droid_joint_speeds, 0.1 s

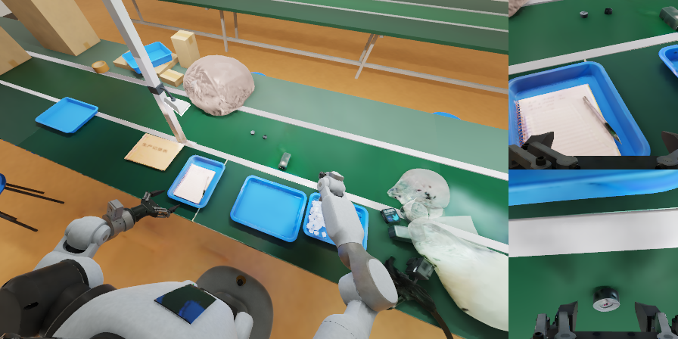R joints -10 68 -40 46 -99 27 -25, 783 -246 23, 67 -2 -74, 4 100 0, 54. L joints 129 -72 -75 -135 -27 30 30, 300 360 175, 79 -17 -58, -23 -97 -3, 102. Camera 171 -101 922, 46 23 -86, 42 -91 -2

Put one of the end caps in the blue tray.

[0.08, 0.23, -0.06, -0.51, -0.09, -0.06, 0.30, 0.47, 0.00, 0.00, 0.00, 0.00, 0.00, 0.00, 0.00, 0.00]
